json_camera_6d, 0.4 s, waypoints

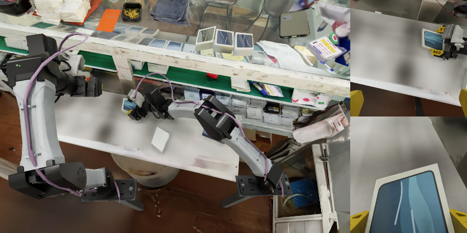R -212 -47 974, -83 0 56, 32 -82 47, 67. L -315 -91 666, 1 3 100, 100 0 -1, 94. Camera 849, -1 -50 -87
{"right": {"position": [-0.212, -0.047, 0.974], "rotation": [-0.459, -0.566, -0.685, 0.318, -0.824, 0.468], "gripper": 0.067}, "left": {"position": [-0.315, -0.091, 0.666], "rotation": [0.000, -0.999, 0.035, 1.000, 0.000, -0.009], "gripper": 0.094}}

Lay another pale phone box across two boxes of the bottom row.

{"right": {"position": [-0.205, -0.066, 0.935], "rotation": [-0.476, -0.590, -0.652, 0.376, -0.807, 0.456], "gripper": 0.050}, "left": {"position": [-0.315, -0.091, 0.666], "rotation": [0.000, -0.999, 0.035, 1.000, 0.000, -0.009], "gripper": 0.094}}
